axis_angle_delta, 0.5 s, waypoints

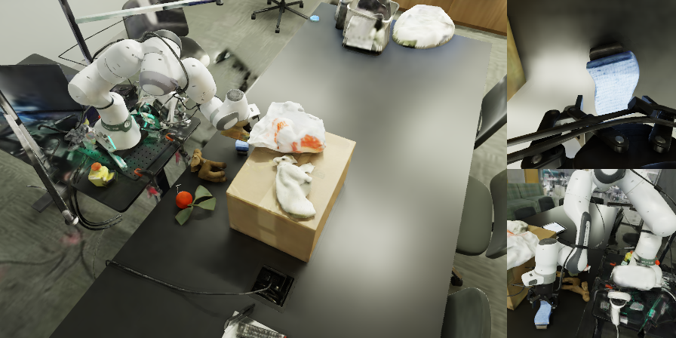R 412 365 63, -3 24 -97, -99 -14 -1, 88. Camera 1049 -654 1341, -31 53 -79, 86 50 0

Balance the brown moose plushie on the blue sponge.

position: -12.7 -15.0 6.0; rotation: -0.57 -0.14 0.81 20.2; gripper: 6.8
